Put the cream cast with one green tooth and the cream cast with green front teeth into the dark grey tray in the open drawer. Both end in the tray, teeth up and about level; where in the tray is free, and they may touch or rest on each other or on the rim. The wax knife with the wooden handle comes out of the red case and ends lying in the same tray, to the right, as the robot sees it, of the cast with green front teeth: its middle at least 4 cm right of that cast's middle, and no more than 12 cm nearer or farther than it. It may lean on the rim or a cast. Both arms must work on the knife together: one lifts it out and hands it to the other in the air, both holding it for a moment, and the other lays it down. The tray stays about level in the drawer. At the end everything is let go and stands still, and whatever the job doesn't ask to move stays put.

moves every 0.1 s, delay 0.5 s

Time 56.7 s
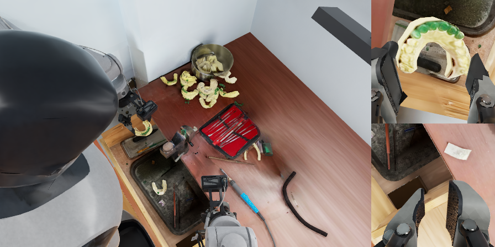C560 R522730306497585552600501504021e511678195 L458745382535589470433501426059e363663410

L501530481499509501500
L503531483499507501500
L505534485499505501500
L505535485499505501500
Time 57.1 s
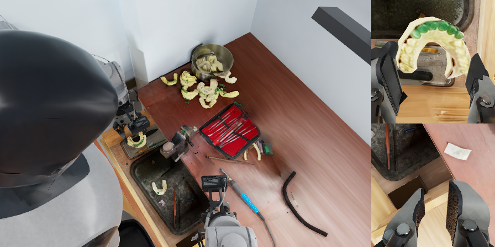C560 R522730306497585552600501504021e511678195 L454749373525589462416501446059e364668410

L503523489499504501500
L505523490499503501500
L508530490499504500500e517517497
L508531488499504500500e520516498
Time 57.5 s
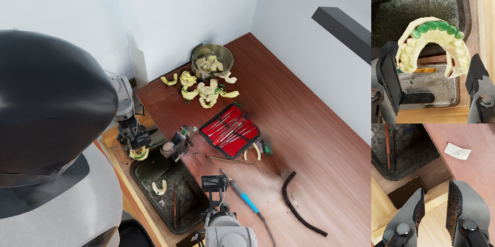C560 R522730306497585552600501504021e511678195 L455761366520589459410501457059e369682410

L505521493
L508516495
L510516498
L509515498e516503502
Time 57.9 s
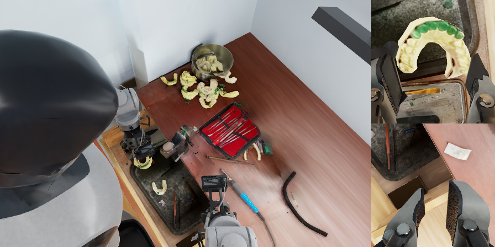C560 R522730306497585552600501504021e511678195 L458772362517589458407500462059e374692407

L506511498e515498505
L503510500
L501509500
L499509500
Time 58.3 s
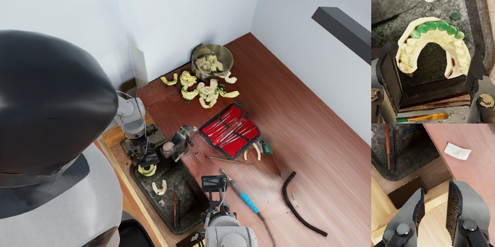C560 R522730306497585552600501504021e511678195 L461781360516589457407500464058e380697406

L499509499e507497503
L498509498e509495504
L498508500
L499506501
